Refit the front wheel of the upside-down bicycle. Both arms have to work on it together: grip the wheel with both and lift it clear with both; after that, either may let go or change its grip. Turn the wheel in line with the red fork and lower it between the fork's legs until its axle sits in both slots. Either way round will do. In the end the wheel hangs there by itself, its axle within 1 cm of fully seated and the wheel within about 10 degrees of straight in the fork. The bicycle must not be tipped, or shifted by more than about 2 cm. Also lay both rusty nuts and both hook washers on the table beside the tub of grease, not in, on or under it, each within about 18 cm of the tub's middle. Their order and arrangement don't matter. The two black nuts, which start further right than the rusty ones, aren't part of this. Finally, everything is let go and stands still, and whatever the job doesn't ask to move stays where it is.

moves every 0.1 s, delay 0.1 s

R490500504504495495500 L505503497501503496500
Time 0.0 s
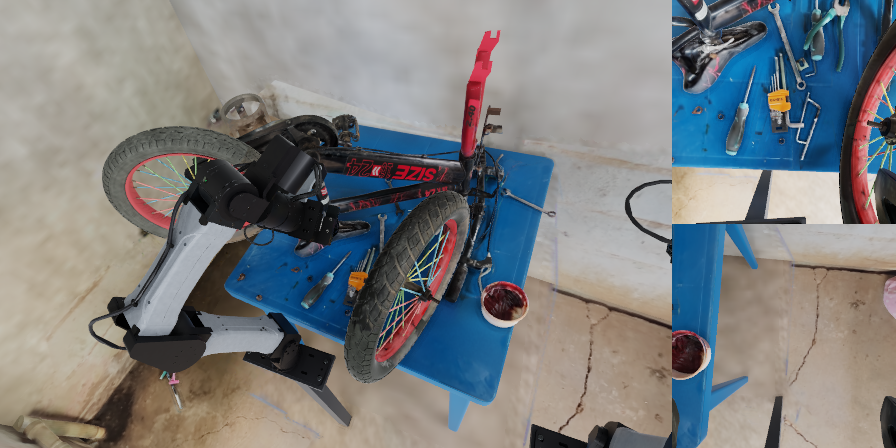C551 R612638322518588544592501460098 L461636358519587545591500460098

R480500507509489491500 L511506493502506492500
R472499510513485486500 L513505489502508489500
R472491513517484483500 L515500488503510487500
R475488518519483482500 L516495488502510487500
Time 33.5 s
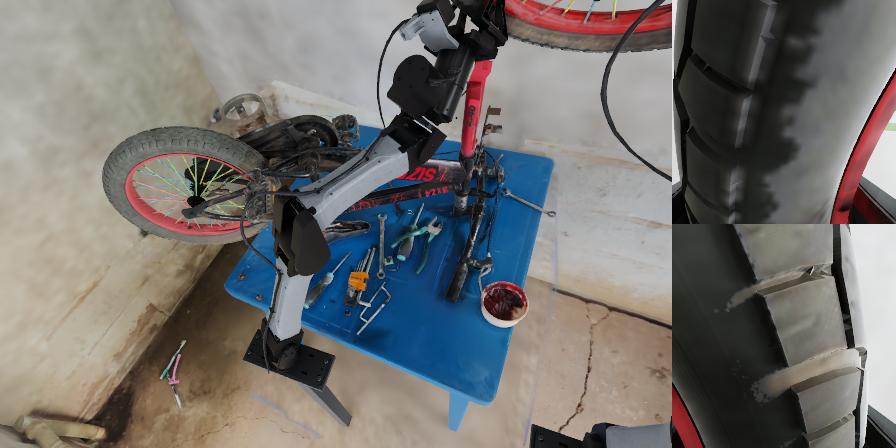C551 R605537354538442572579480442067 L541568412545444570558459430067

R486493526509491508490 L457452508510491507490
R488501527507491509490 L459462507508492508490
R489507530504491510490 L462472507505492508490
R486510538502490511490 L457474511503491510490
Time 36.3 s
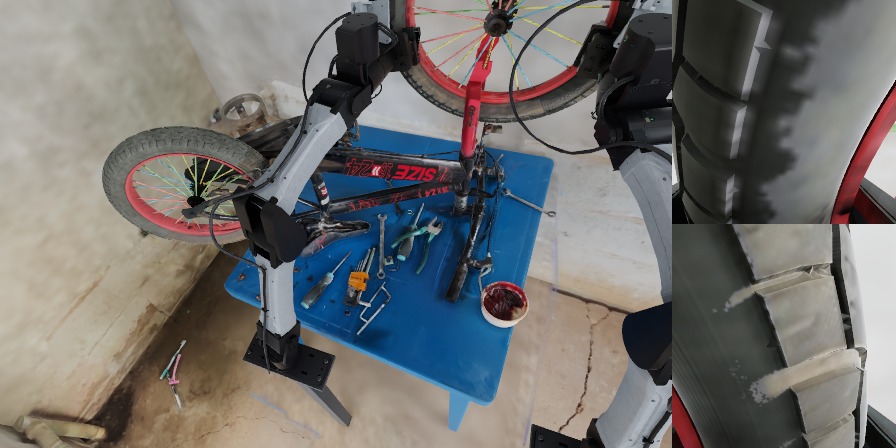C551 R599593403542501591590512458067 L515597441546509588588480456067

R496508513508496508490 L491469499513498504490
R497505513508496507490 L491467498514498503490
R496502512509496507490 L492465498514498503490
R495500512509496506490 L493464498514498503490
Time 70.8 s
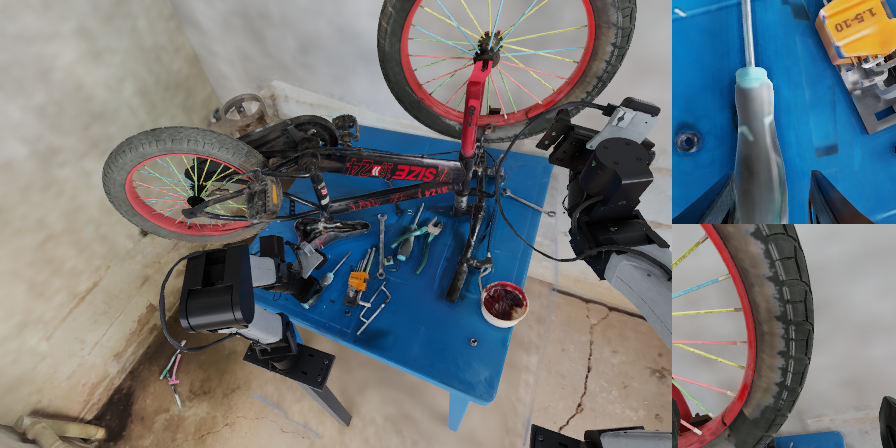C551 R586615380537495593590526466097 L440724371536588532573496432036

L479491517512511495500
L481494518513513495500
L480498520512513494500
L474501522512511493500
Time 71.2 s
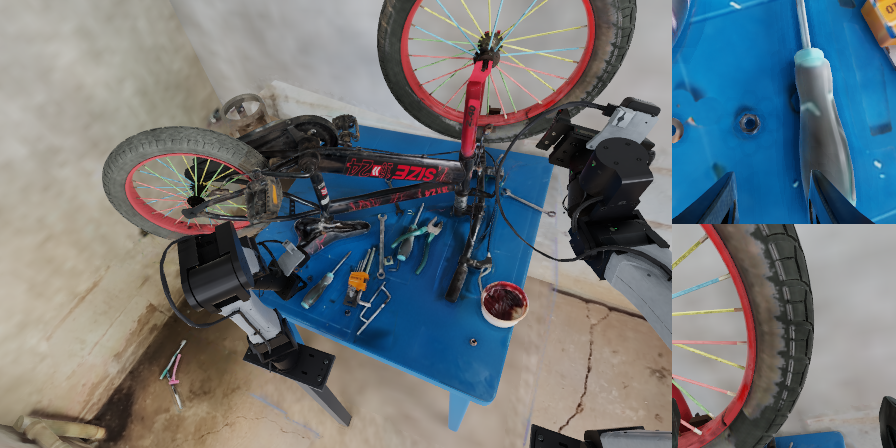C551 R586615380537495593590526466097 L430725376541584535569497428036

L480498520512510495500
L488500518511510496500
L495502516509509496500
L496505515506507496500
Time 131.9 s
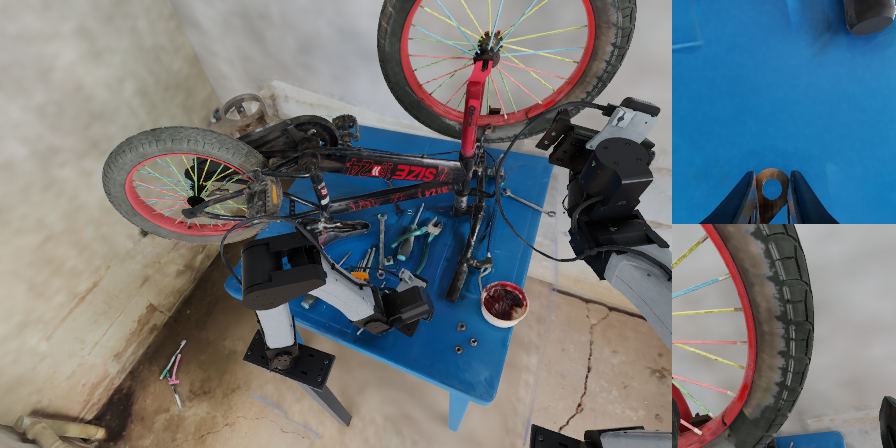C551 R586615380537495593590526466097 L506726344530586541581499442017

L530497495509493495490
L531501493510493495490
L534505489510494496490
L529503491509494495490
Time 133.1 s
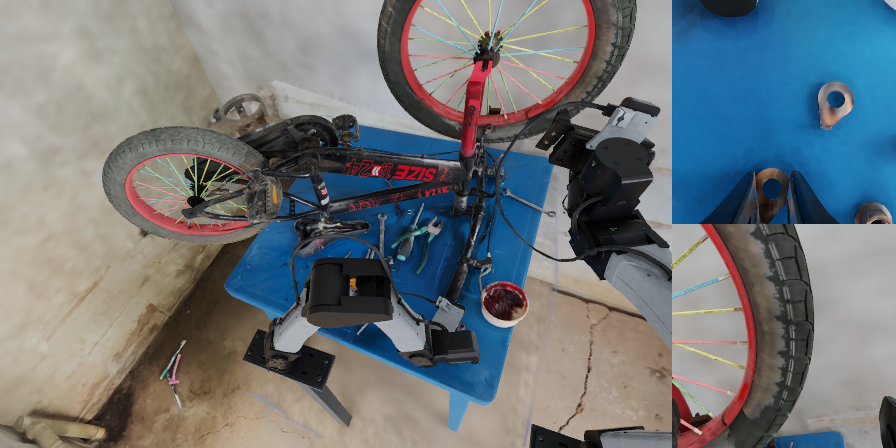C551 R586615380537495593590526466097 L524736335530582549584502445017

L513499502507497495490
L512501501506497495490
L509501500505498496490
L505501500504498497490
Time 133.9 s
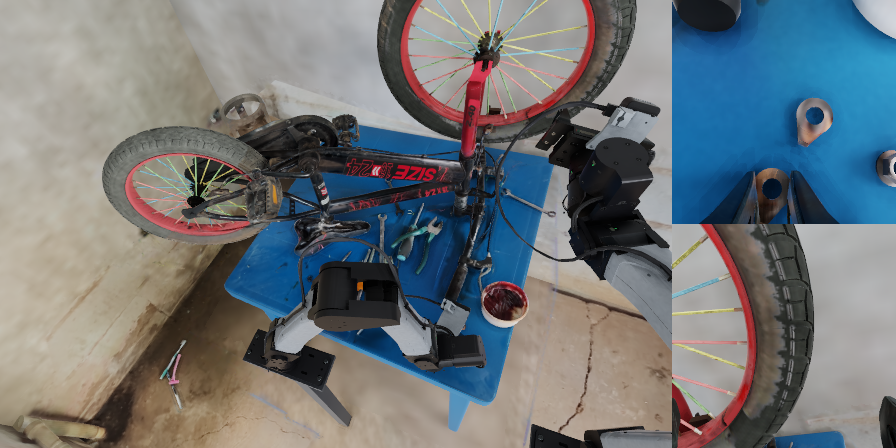C551 R586615380537495593590526466097 L527736335532579553585501447017

L502501500502499498493
hold
hold
hold
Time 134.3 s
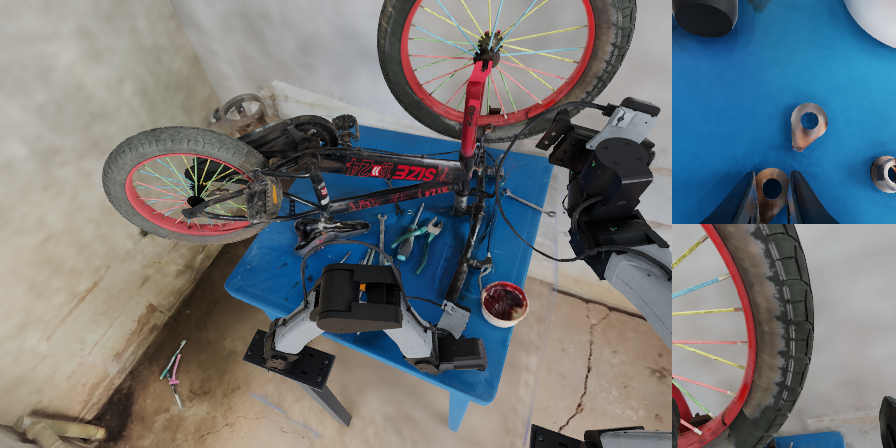C551 R586615380537495593590526466097 L528736335533577555585501448017

hold
hold
L499501500500500501514
L499501500500500501514
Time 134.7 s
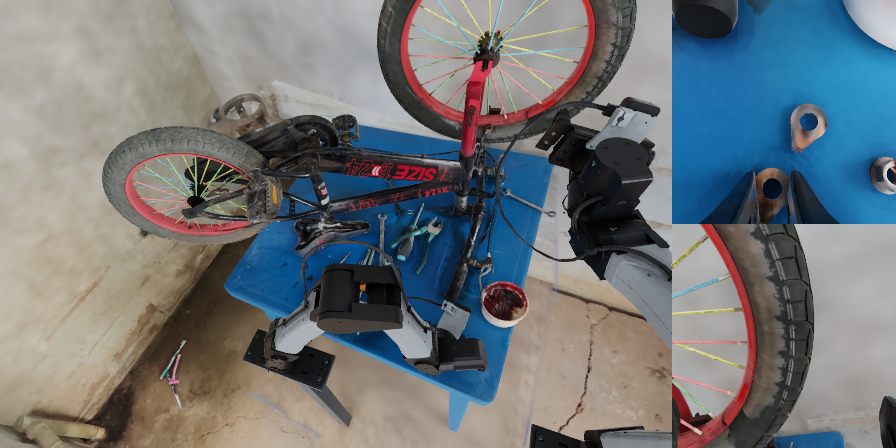C551 R586615380537495593590526466097 L528736335533577555585500448020

L499501500500500501510
L497501500
L497501501
L497501500
L497491500
L497481501
L491464489
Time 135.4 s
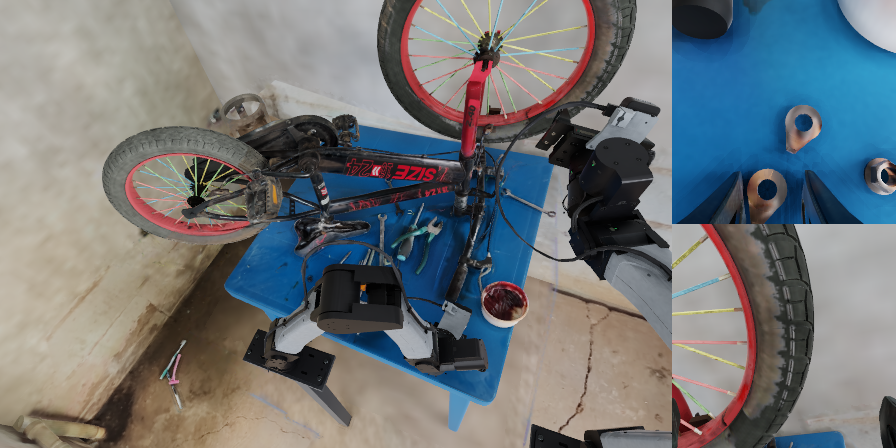C551 R586615380537495593590526466097 L527736335533577555585501448030

L486447477
L486433467500500496500
L485429465501499495500
L485450482502497497500
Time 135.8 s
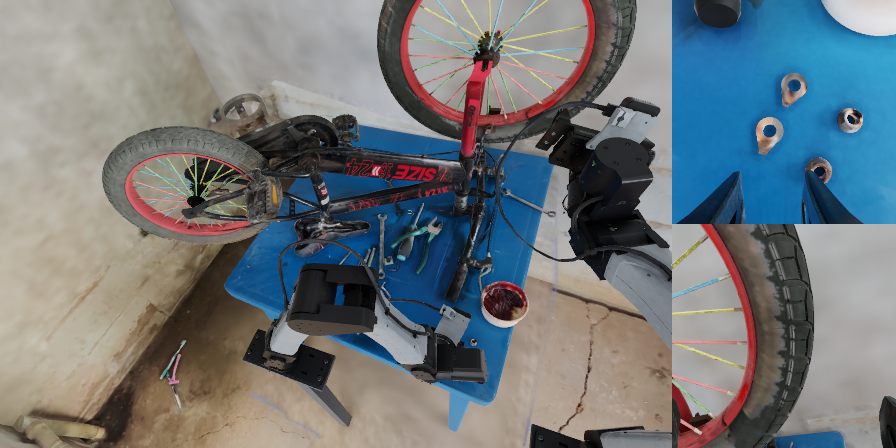C551 R586615380537495593590526466097 L523722324534579551583500445030

L489470497503496499500
L496482506504496498500
L502483508504497496500
L507482506503498495500
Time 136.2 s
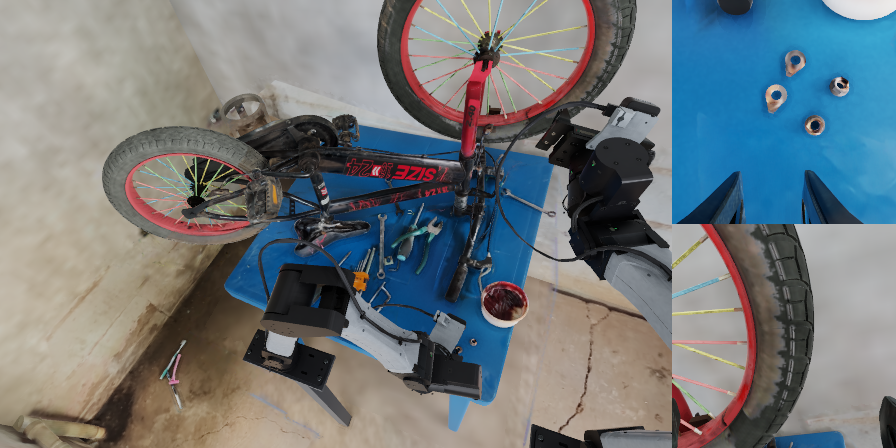C551 R586615380537495593590526466097 L518719322530580552584504446030

L508482506503498494500
L509483504502499494500
L508485503501499494500
L506491502501499496500
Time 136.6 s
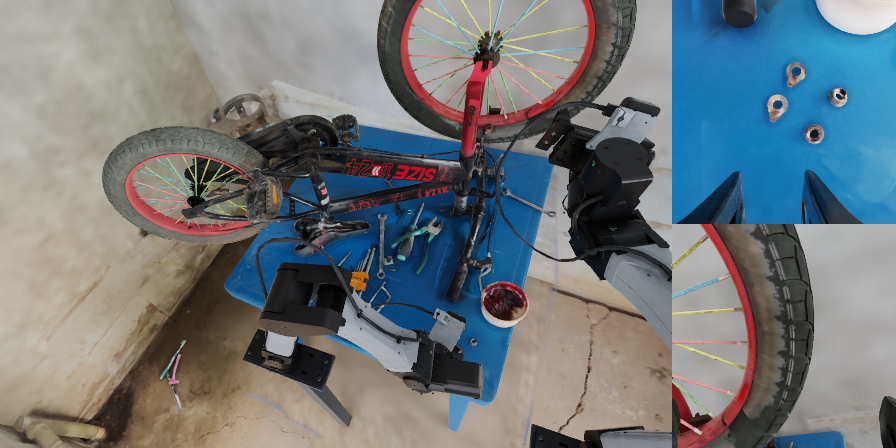C551 R586615380537495593590526466097 L520715323532578554585502447030

L503497502
hold
hold
L500502499
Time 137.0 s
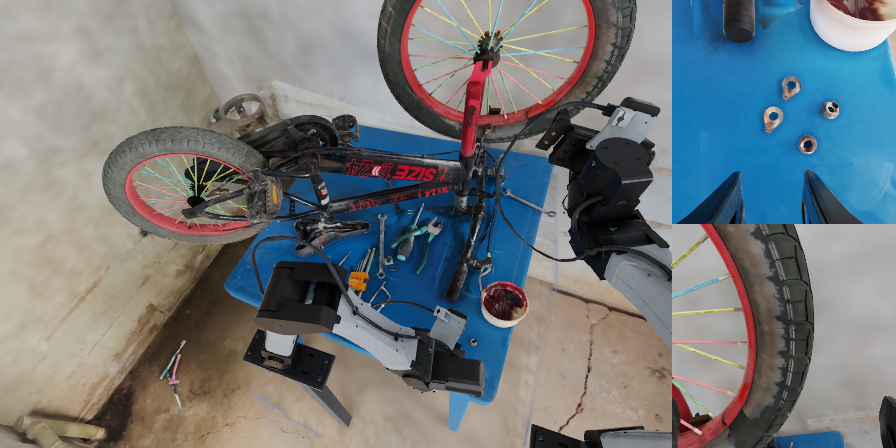C551 R586615380537495593590526466097 L521714323533576555585501447030

L500502499
L500502499
L500502499
L500502499
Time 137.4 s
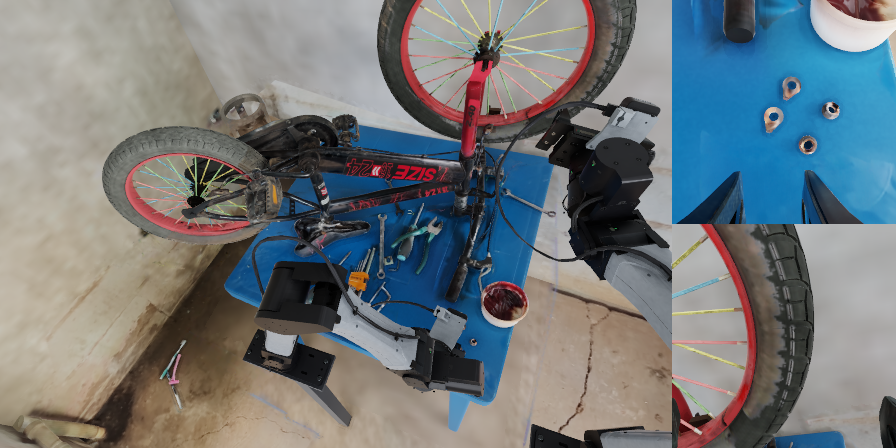C551 R586615380537495593590526466097 L521714323533576555585501447030

L500502499
L500502499
L500502499
L500502499
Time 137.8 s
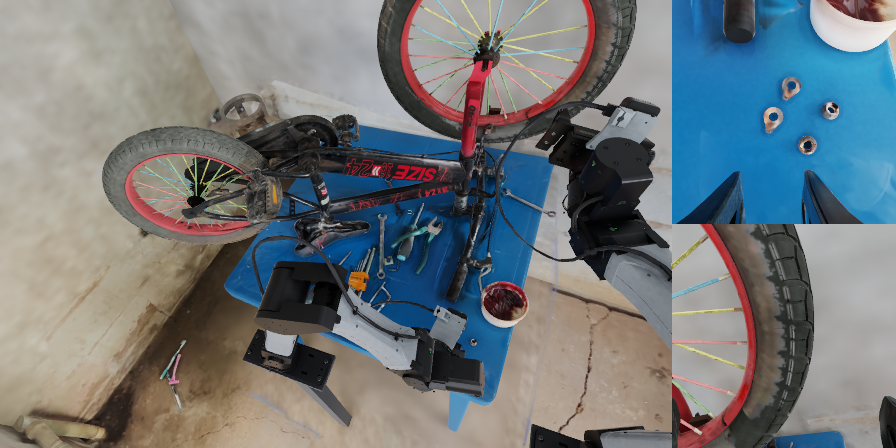C551 R586615380537495593590526466097 L521714323533576555585501448030

L499502499
L499502499
L499502499
L499502499
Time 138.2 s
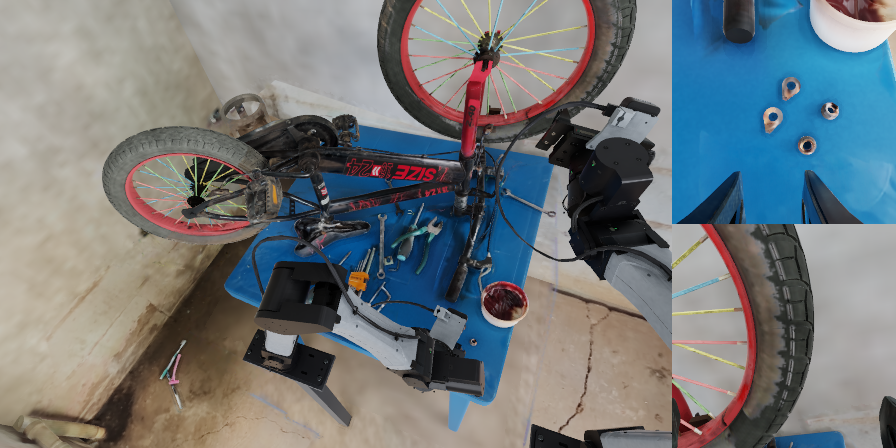C551 R586615380537495593590526466097 L521714323533576555585500448030

done
